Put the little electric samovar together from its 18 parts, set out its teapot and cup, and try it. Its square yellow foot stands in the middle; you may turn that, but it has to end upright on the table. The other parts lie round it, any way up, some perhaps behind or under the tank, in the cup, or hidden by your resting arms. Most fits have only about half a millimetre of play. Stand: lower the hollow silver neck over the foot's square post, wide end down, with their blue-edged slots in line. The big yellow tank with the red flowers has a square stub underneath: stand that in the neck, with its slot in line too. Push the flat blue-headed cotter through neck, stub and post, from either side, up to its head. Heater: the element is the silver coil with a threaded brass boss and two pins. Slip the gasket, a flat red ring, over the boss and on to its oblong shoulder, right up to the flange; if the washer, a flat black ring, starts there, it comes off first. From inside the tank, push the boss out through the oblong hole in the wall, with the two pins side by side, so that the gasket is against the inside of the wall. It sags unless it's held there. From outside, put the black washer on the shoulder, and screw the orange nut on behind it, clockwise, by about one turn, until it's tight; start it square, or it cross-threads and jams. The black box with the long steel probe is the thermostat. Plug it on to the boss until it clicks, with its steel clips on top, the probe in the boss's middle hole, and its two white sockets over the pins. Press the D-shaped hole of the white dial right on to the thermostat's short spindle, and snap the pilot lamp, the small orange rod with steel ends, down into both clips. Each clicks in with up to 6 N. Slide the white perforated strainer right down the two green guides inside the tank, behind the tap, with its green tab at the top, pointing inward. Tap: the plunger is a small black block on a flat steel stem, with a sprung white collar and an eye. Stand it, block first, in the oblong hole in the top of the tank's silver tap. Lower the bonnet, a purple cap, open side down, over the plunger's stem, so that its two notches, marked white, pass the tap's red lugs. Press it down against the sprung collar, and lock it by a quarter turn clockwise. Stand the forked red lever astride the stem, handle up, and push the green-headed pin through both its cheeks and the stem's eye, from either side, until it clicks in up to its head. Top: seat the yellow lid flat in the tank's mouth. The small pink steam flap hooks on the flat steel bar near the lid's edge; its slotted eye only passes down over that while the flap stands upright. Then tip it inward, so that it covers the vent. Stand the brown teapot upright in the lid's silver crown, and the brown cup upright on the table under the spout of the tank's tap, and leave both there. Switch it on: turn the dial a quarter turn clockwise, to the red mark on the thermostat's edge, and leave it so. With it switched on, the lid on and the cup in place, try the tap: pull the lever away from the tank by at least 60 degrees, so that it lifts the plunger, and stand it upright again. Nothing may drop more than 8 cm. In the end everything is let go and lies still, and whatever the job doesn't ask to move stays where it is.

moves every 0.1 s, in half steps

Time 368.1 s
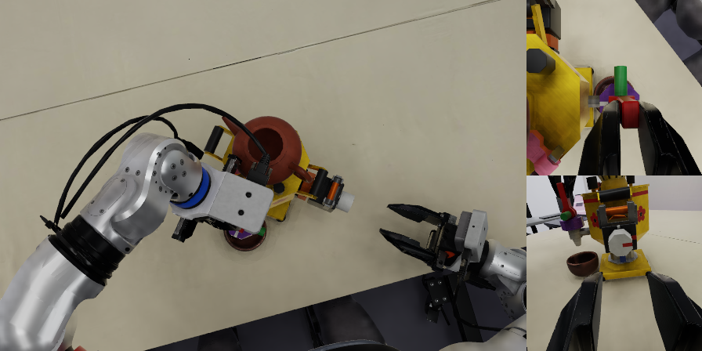C578 R543687276407495538537513592033e590653249 L495673272544587479462497408011e450630243

L503490505
L503492505
L503494503
L502496502
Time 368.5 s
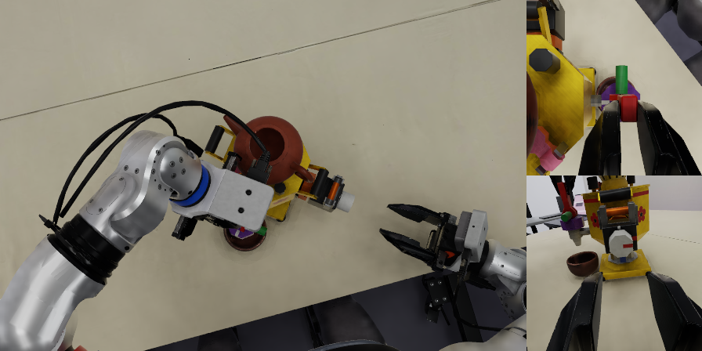C578 R543687276407495538537513592033e590653249 L495672272544587479462497407011e450630244

hold
hold
hold
L500500500500500500511
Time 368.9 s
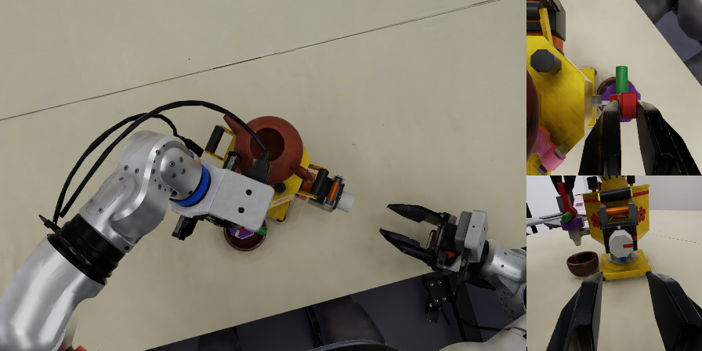C578 R543687276407495538537513592033e590653249 L495671272544587480462498408013e450630244

L500500500500500500511
L500500500500500500506
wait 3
L498494502
L493486505
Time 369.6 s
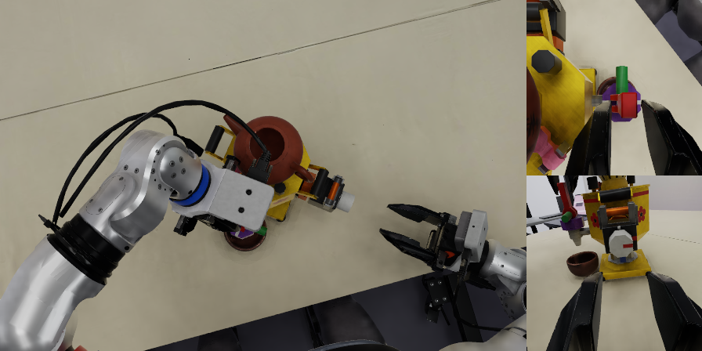C578 R543687276407495538537513592033e590653249 L495671273544587480462498408021e450629243

L482474508500498500500
L473464510500496500500
L459472511502480498500
L446486512503466497500e478480462
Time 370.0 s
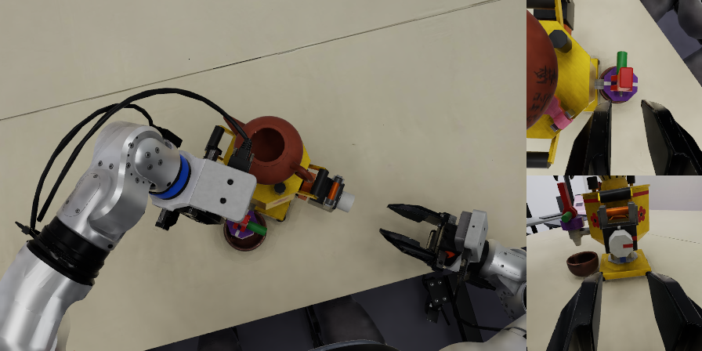C578 R543687276407495538537513592033e590653249 L489665275546587484469499405021e448627240

L430506511501446496508e467486445
L424524509499436496508
L418534508499428494510
L416536509499428494506
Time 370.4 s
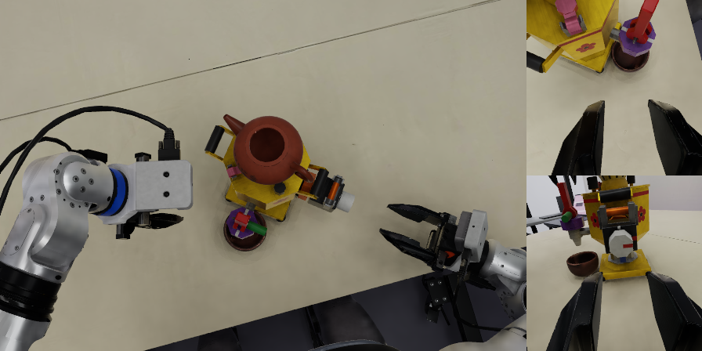C578 R543687276407495538537513592033e590653249 L477667277551586503503502400031e443626231

L416534509499428494509
L416532509499428494507
L416532509501426496508
L413532511501426496505
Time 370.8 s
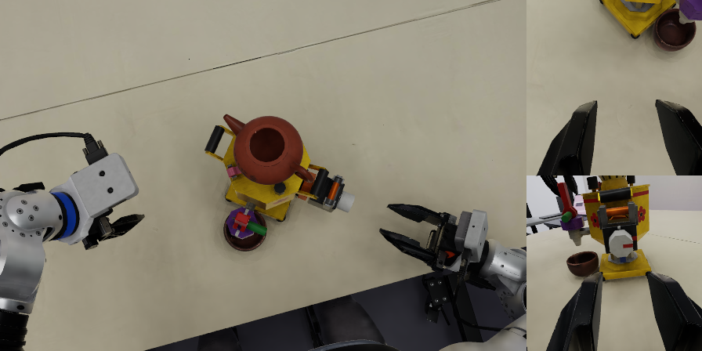C578 R543687276407495538537513592033e590653249 L460673279546584530552502415042e440627221

L416532509499428494500
L416532509499428494500
L429526506501442496500
L446520504500456498500
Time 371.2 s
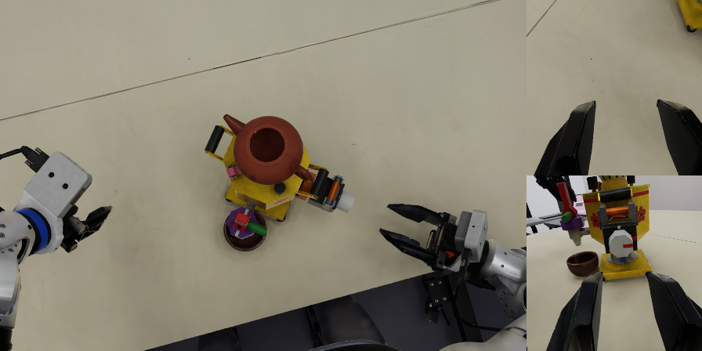C578 R543687276407495538537513592033e590653249 L447677281533582547580501440044e439628218

L469512499498476498500
L484510496498488500500
L491508494
L491508494
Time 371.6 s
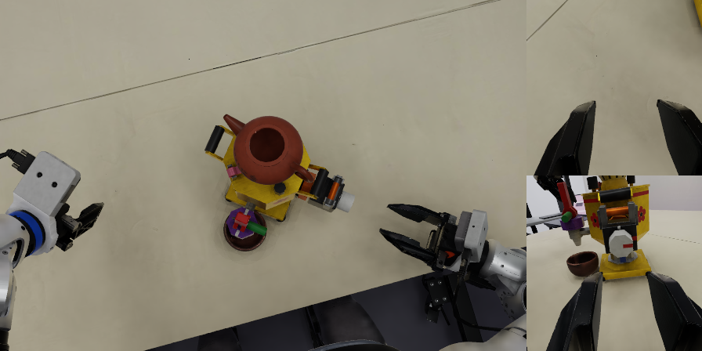C578 R543687276407495538537513592033e590653249 L445677282530581550584501446044e439628217

L495508493
L495508493
L495506495
L497504497
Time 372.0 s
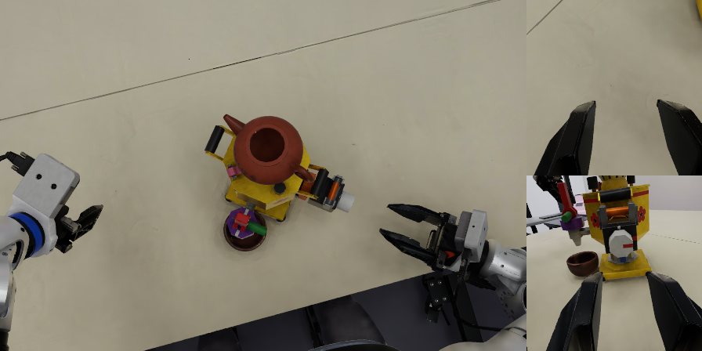C578 R543687276407495538537513592033e590653249 L445678281530582549585501447044e439628217

hold
hold
hold
hold
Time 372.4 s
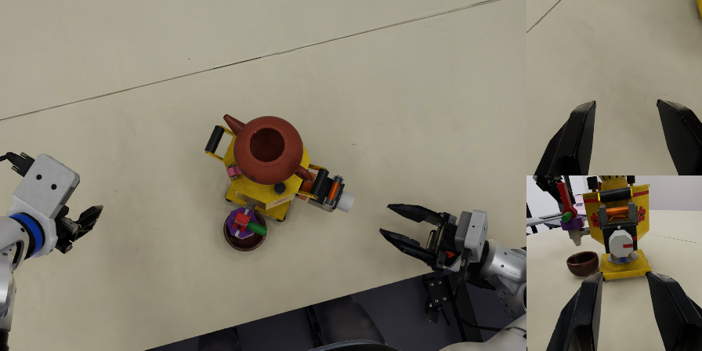C578 R543687276407495538537513592033e590653249 L445678281530582549585500447044e439628217

hold
hold
hold
hold
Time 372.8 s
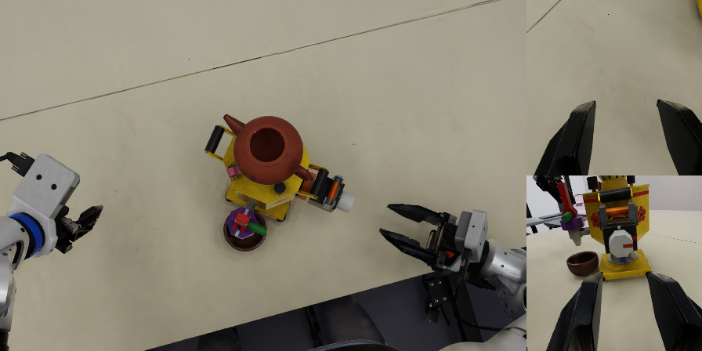C578 R543687276407495538537513592033e590653249 L445678281530582549585500447044e439628217

hold
hold
hold
hold
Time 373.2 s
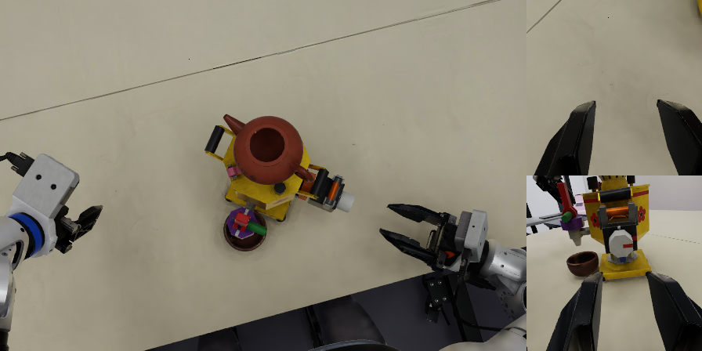C578 R543687276407495538537513592033e590653249 L445678281530582549585501447044e439628217

done
